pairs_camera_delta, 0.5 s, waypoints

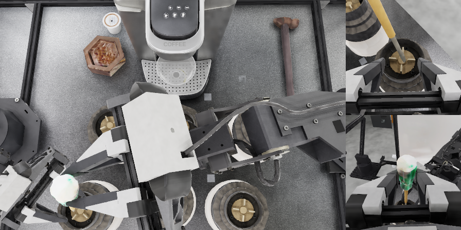R -107 79 339, -93 32 19, -26 -93 27, 24. L -202 182 620, 69 59 41, -57 80 -20, 50. Camera 805, -2 -27 -96

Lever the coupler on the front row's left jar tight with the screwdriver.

R: position x=+11 y=+7 z=-13 rotation rx=-0.5 ry=-0.9 rz=-1.2 grip=-24 | L: position x=-3 y=+0 z=+7 rotation rx=+0.9 ry=-1.2 rz=+0.3 grip=-1
